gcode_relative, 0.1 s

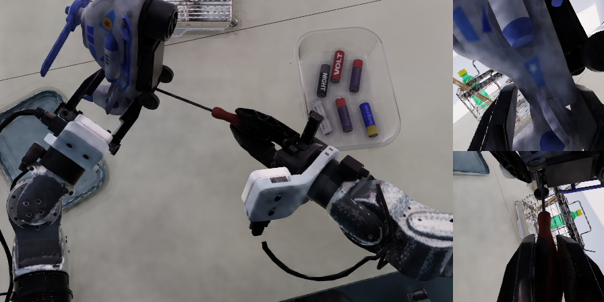R 305 -17 155, 79 60 -14, 41 -34 85, 18. L 388 100 146, 67 -73 15, -62 -65 -44, 40. Camera 87 50 700, 33 -7 -94, -22 -98 0

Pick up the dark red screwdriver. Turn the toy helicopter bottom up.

T1 G91 G1 X0.0 Y0.0 Z0.0 A-2.3 B-3.5 C-0.2 S0.0
T2 G91 G1 X0.0 Y0.0 Z0.0 A0.0 B0.0 C0.0 S0.0
